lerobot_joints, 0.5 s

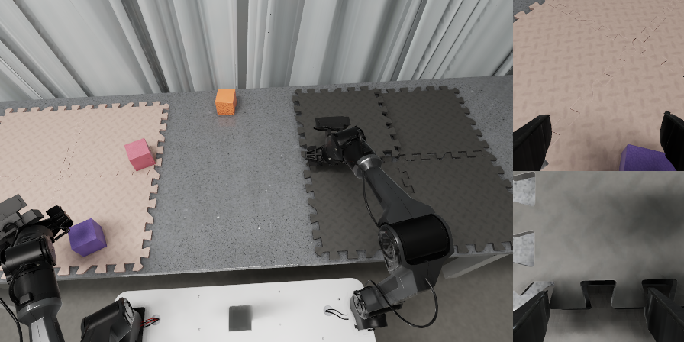R joints 8 94 -70 -7 45 17, 391 -259 39, 42 -1 -91, -2 -100 0, 72. L joints 25 46 -42 13 43 -19, 189 449 153, 62 47 -63, 60 -80 0, 87. Camera -104 -34 795, 52 -2 -85, -7 -100 -2
{"right_j1.pos": 7.6, "right_j2.pos": 94.2, "right_j3.pos": -69.8, "right_j4.pos": -7.2, "right_j5.pos": 45.3, "right_j6.pos": 17.3, "right_grip.pos": 73, "left_j1.pos": 25.1, "left_j2.pos": 45.7, "left_j3.pos": -42.0, "left_j4.pos": 13.1, "left_j5.pos": 42.6, "left_j6.pos": -19.4, "left_grip.pos": 87}

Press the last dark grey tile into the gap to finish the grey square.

{"right_j1.pos": 7.5, "right_j2.pos": 95.6, "right_j3.pos": -70.8, "right_j4.pos": -6.8, "right_j5.pos": 46.4, "right_j6.pos": 16.8, "right_grip.pos": 68, "left_j1.pos": 25.1, "left_j2.pos": 45.7, "left_j3.pos": -42.0, "left_j4.pos": 13.1, "left_j5.pos": 42.6, "left_j6.pos": -19.4, "left_grip.pos": 88}
